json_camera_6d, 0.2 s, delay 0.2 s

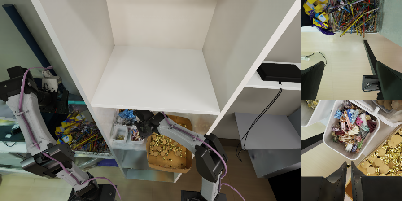R -52 202 816, -39 33 86, 83 -27 48, 7. L -432 46 668, -1 17 99, 100 8 0, 87. Camera 899, 2 -64 -77
{"right": {"position": [-0.052, 0.202, 0.816], "rotation": [-0.395, -0.903, 0.167, 0.831, -0.273, 0.484], "gripper": 0.007}, "left": {"position": [-0.432, 0.046, 0.668], "rotation": [0.082, -0.982, 0.169, 0.997, 0.082, -0.002], "gripper": 0.087}}

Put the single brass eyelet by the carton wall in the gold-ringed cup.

{"right": {"position": [-0.106, 0.183, 0.809], "rotation": [-0.115, -0.976, 0.187, 0.931, -0.040, 0.363], "gripper": 0.001}, "left": {"position": [-0.432, 0.046, 0.668], "rotation": [0.082, -0.982, 0.168, 0.997, 0.083, -0.001], "gripper": 0.087}}
